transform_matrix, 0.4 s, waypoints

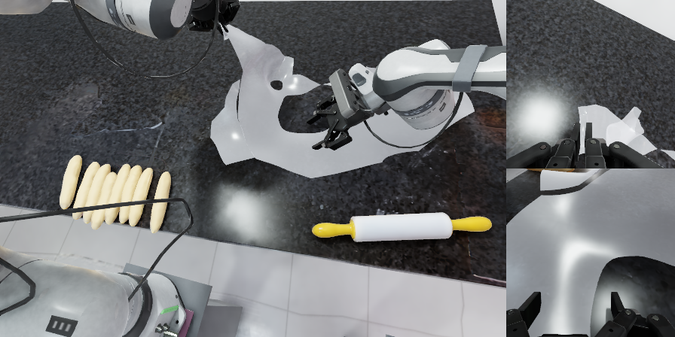R 517 20 20, -27 71 -65, 93 36 0, 81. L 656 275 235, 46 2 -89, 43 -88 21, 9. Camera 78 -15 717, 39 22 -89, 24 -96 -13
right matrix: -0.236 0.933 -0.271 0.517 0.606 0.360 0.710 0.020 0.760 0.003 -0.650 0.020; gripper: 0.081
left matrix: 0.774 0.431 0.464 0.656 0.477 -0.879 0.019 0.275 0.415 0.206 -0.886 0.235; gripper: 0.009

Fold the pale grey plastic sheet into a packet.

right matrix: -0.225 0.935 -0.274 0.516 0.599 0.355 0.718 0.020 0.769 -0.003 -0.640 0.020; gripper: 0.080
left matrix: 0.799 0.271 0.537 0.670 0.364 -0.928 -0.075 0.228 0.478 0.255 -0.840 0.261; gripper: 0.000
